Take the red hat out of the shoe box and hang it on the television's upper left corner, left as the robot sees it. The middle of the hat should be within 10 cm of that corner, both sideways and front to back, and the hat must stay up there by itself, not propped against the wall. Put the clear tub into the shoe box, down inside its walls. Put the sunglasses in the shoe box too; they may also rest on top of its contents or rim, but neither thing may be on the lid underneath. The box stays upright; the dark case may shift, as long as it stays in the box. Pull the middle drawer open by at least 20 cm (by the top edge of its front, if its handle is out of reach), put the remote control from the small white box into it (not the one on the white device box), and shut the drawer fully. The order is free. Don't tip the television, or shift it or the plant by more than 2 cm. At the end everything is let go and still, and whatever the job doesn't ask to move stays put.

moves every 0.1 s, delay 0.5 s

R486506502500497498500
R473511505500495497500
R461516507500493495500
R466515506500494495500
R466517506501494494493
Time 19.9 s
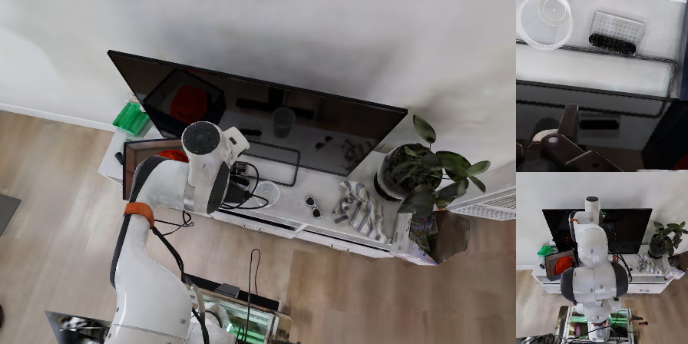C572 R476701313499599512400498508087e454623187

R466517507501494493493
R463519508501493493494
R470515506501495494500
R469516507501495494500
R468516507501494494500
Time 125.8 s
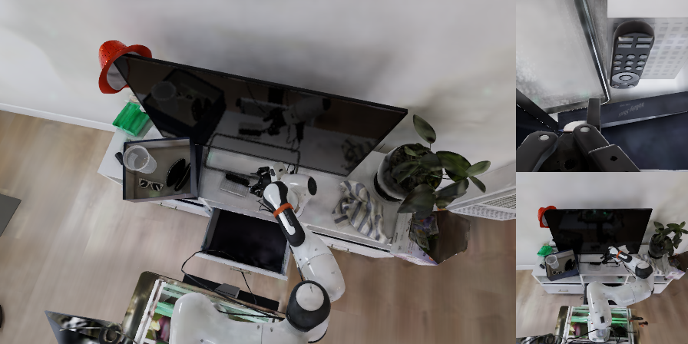C572 R491805337431568524467500406060e536706214

hold
hold
hold
hold
hold
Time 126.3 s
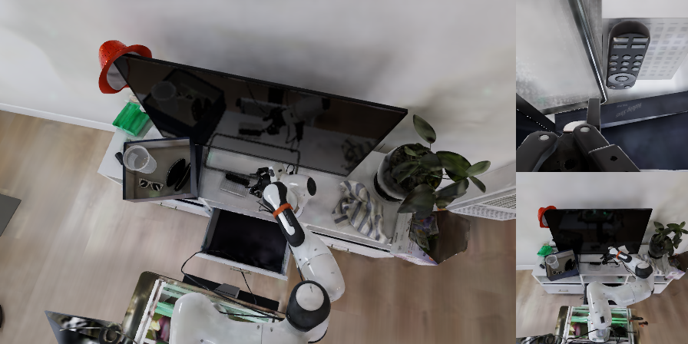C572 R490805336430568524467499406060e536706214

hold
hold
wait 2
R499499501
hold
hold
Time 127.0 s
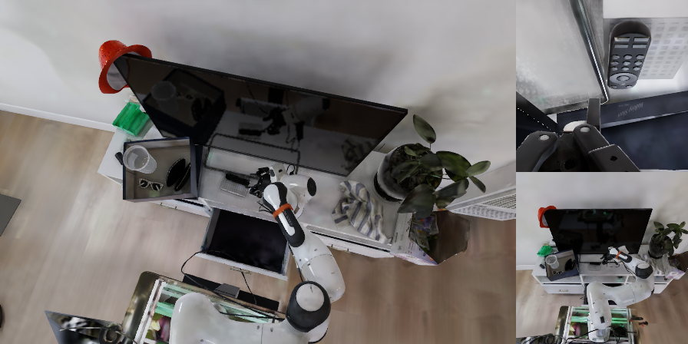C572 R491805336431568525466499406060e536706214

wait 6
R497514502
R495524504
R495527505
R496532507e494508520
R498532509e494505523
R499527509
R500522508
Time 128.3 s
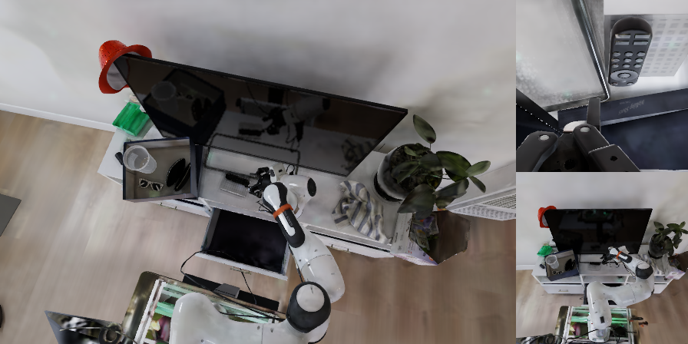C572 R490805336430567525466499406060e536707214

R501518508
R502517506e494495520
R502516506e494493520
R501516505
R502515504
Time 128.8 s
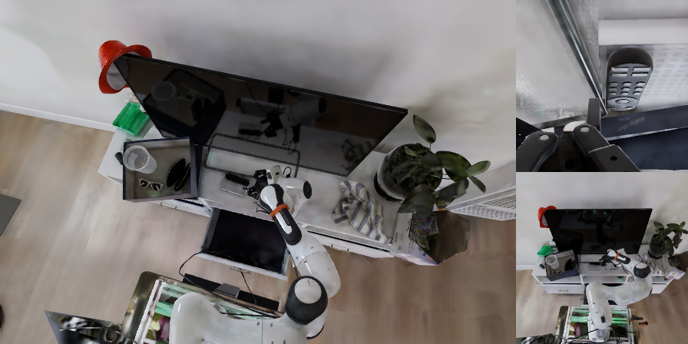C572 R487813337430566525465499406060e535710216

R502514504
R503512504
R504510504e495489517
R504508503e495489516
R504507503
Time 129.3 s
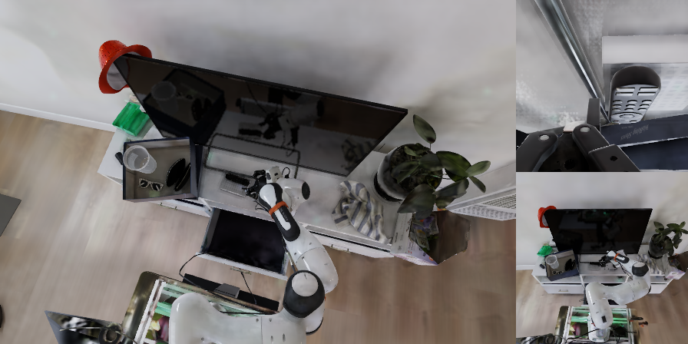C572 R486817338429565526465500406060e534712219

R505506502499499497500
R506505501499499497500
R506504501499499497500
R504502500
R502501499
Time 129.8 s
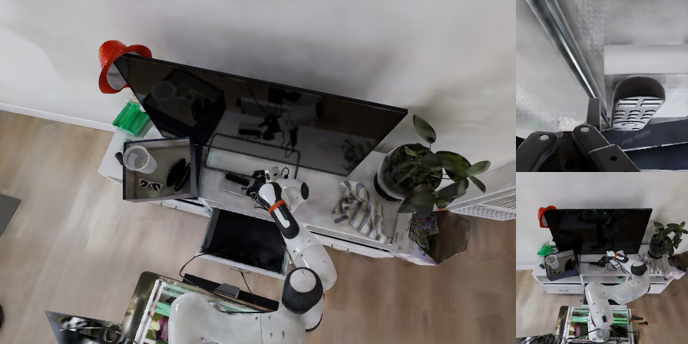C572 R485819338429565527465500406060e534712221

hold
R499501498
R498501498
R498500498
R498500499
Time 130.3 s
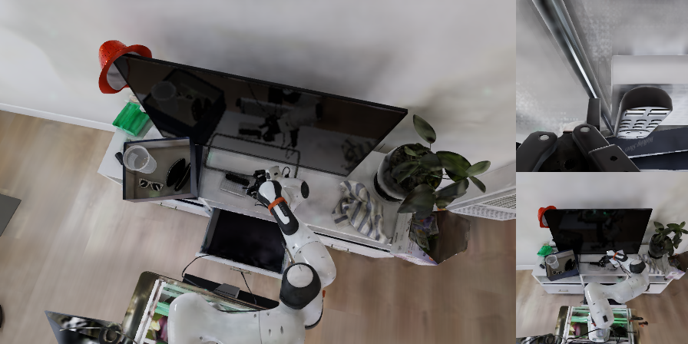C572 R487821339430567526465500406060e533710224

R497499500
R497499500
R497499500
R498499500
R499499501
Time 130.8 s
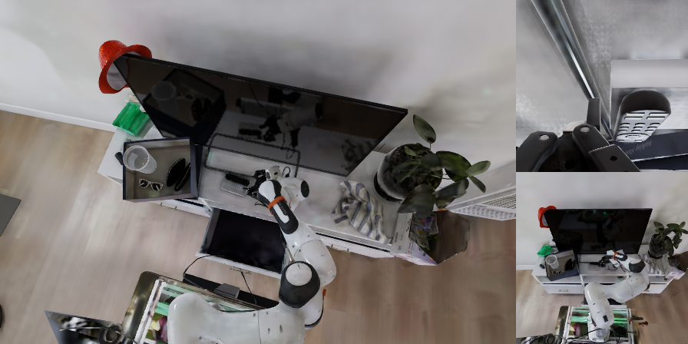C572 R487821339431568525466500406060e533708225

R499499501
hold
R499499501500500501460
R499498501500500501460
R500498501500500501460
R500498501500500501460
R500499501500500500465
R500499500500500500468
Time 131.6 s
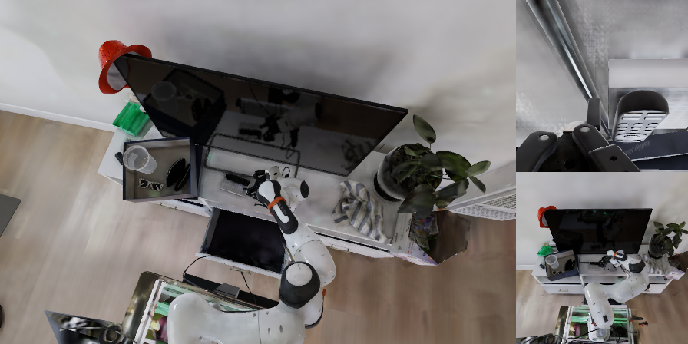C572 R487821338431568525466500406059e533709225

R500499500500500500468
R500499500500500500468
hold
hold
hold
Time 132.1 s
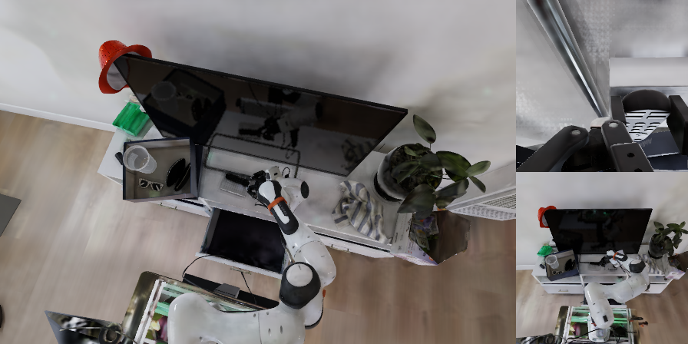C572 R487821339430567526465500406033e533709224

hold
R500488499
R499477498
R497471484494503499490
R496470469488505497490
R497475461485506495490
R497478453483507493490
R497481449481508492490
R498485448481508491490e489427497
R499488445480509490490e484425499
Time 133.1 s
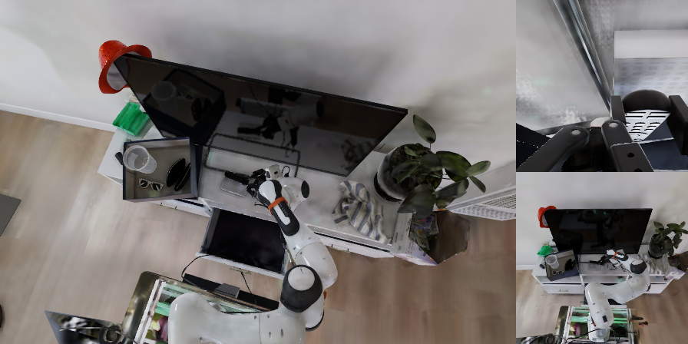C572 R486816339429565527464499407033e534707222

R501488443479510490490
R502489447480510490490
R503492445480511489490
R504495444480512488490
R505497450482510489490
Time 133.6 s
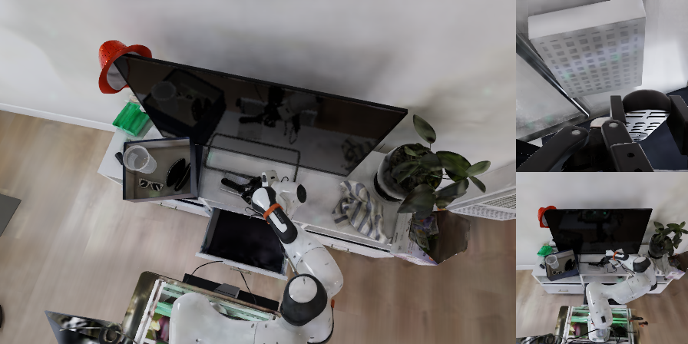C572 R482808326432571521456484412033e534692217

R506501450482511488490
R507504450481512488490
R507506456483511488490
R507511457483511488490
R507514458483511487490
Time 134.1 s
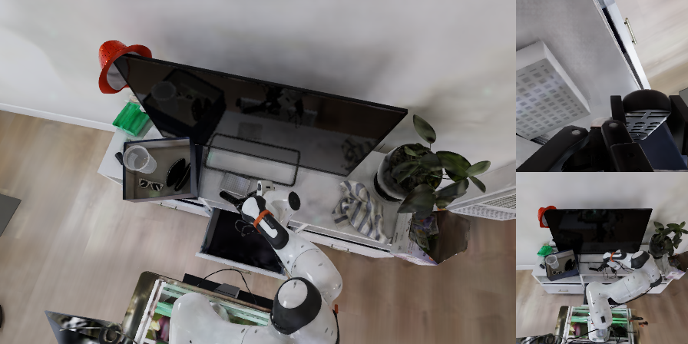C572 R479806308438578511446468422033e530675216

R507515462485511487490
R507518463485511486490
R508521464484512486490
R508520468486511486490
R508524472486511486490
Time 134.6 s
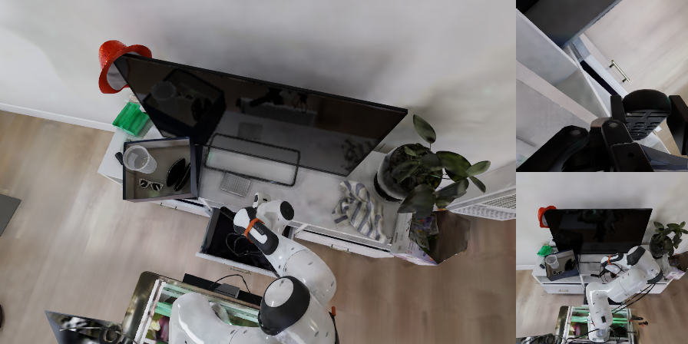C572 R478809291445583502434458438033e524664217

R508527474486512485490
R508526478487511486490
R507529481488511486490
R505533483488511486490
R504533486489511487490
